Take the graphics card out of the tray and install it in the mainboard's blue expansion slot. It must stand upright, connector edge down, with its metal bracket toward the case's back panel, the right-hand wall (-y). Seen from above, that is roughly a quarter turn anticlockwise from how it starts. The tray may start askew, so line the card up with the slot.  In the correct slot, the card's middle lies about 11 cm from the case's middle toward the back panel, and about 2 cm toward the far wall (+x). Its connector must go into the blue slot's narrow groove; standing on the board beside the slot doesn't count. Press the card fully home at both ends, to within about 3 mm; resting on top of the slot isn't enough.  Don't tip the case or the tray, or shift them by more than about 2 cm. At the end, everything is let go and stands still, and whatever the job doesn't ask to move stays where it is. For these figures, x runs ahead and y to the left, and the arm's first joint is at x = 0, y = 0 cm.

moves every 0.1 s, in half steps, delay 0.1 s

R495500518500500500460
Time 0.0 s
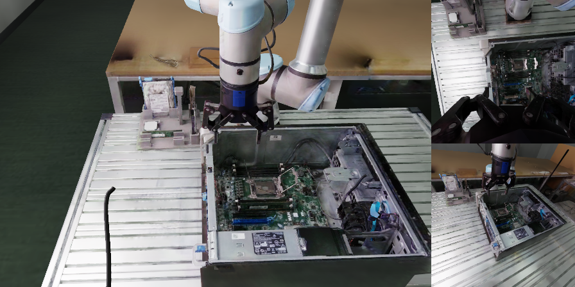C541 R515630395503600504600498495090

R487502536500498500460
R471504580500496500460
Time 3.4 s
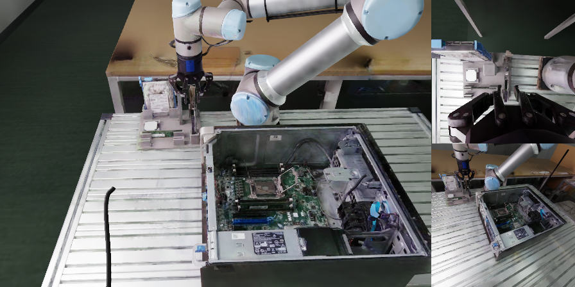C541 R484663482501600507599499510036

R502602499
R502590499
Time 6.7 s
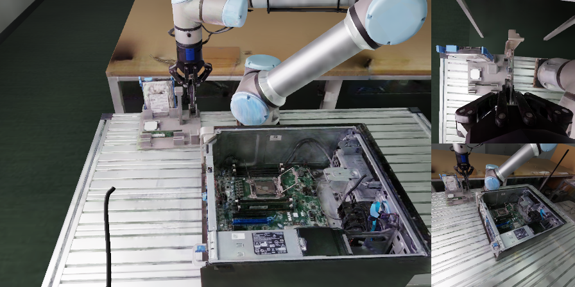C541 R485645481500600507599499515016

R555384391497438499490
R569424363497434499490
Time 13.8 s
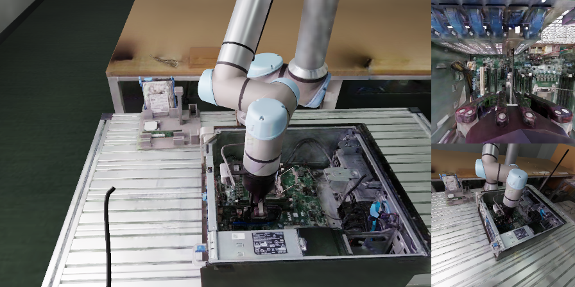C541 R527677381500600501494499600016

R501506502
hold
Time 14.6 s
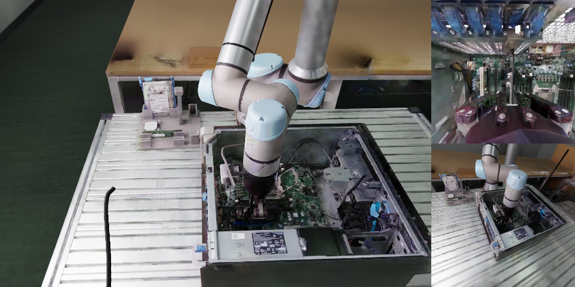C541 R527677381500600501494499600028

R500434500500500500517
R499400498
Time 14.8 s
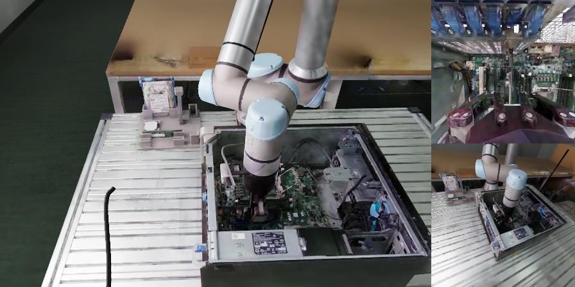C541 R528675381500600501494499600036

R499364498
R499336498
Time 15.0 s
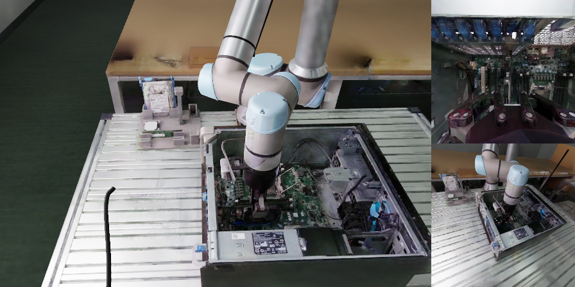C541 R527669381500600501494499600036

R500328500
R500328500
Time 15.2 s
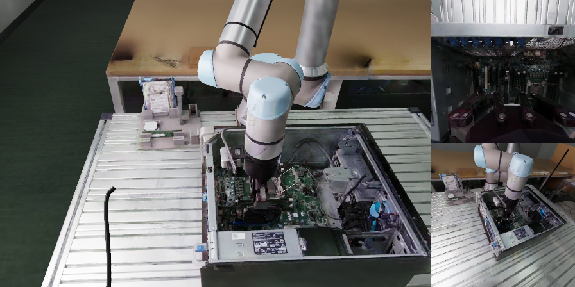C541 R527657381500600501494499600036

R501356502
R501382502
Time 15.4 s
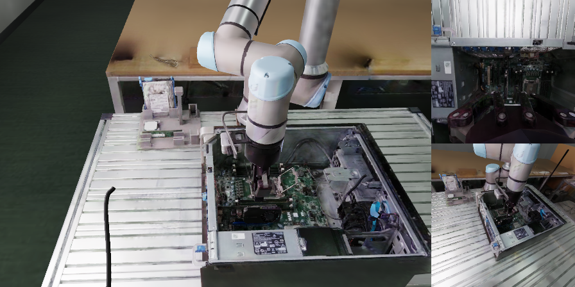C541 R527650381500600501494499600036

R501420502
R500450500
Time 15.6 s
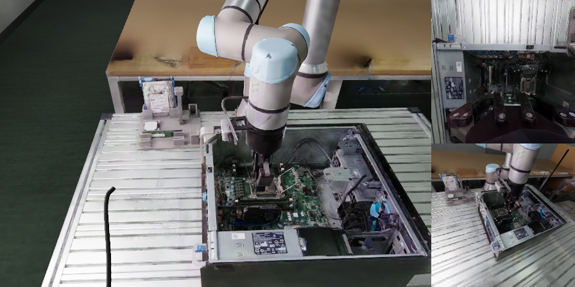C541 R527643381500600501494499600036

R500472500
R500484500
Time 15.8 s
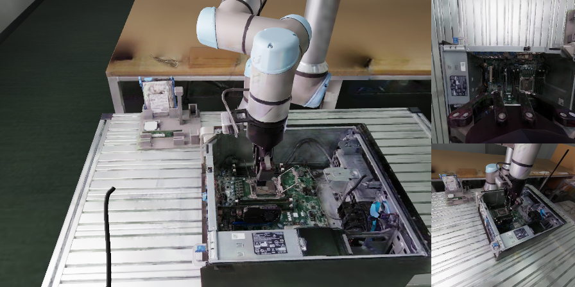C541 R527641381500600501494499600036

R500492500
R500494500
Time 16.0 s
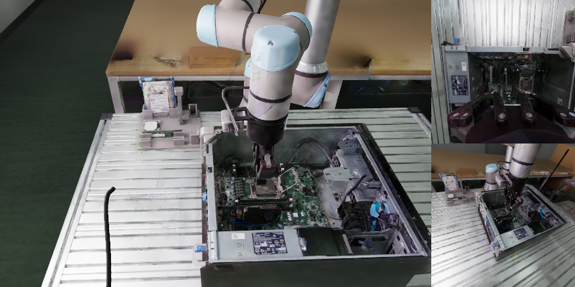C541 R527640381500600501494499600036

R500496500
hold
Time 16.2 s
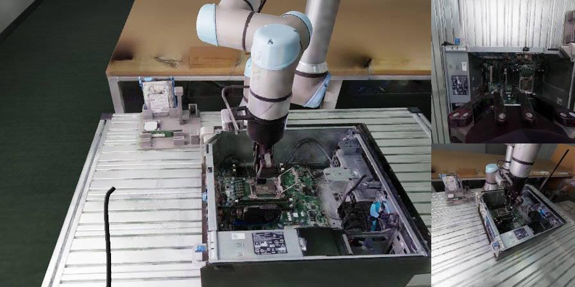C541 R527640381500600501494499600036

hold
hold
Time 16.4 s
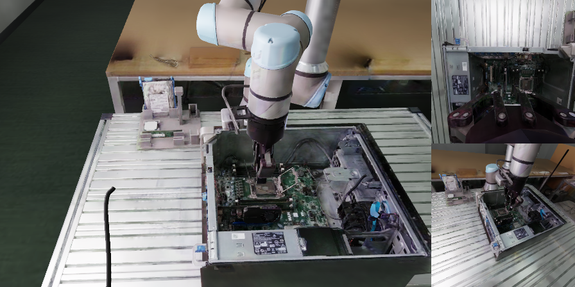C541 R527639381500600501494499600036

hold
hold
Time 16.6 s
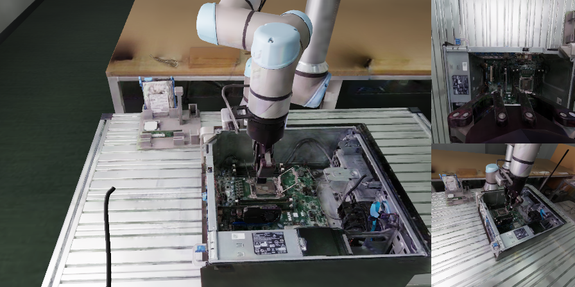C541 R527639381500600501494499600036

hold
hold
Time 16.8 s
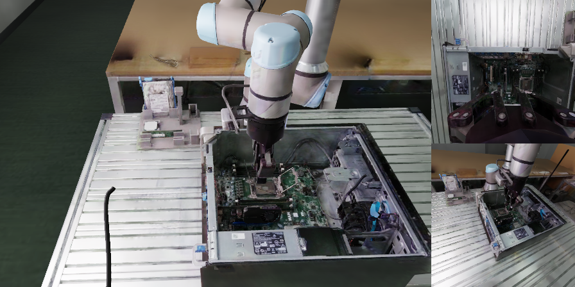C541 R527639381500600501494499600036

hold
hold
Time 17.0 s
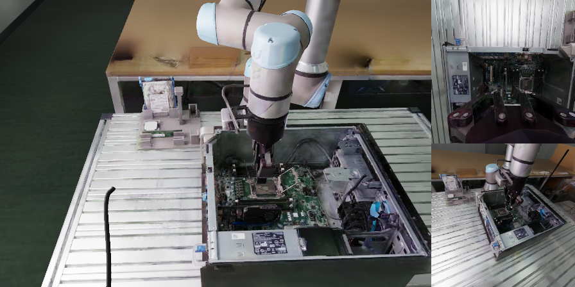C541 R527639381500600501494499600036

hold
hold
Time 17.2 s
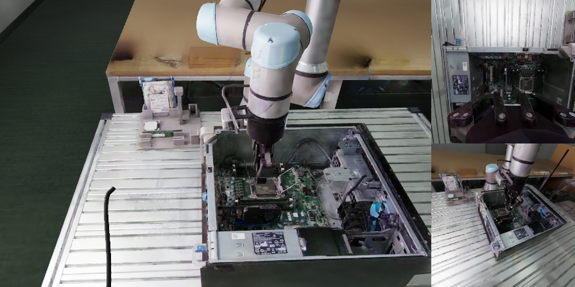C541 R527639381500600500494500600036

hold
hold
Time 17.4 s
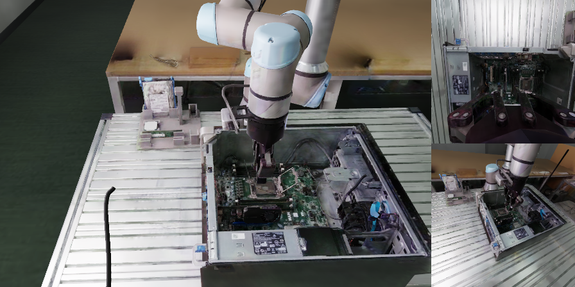C541 R527639381500600500494500600036

done
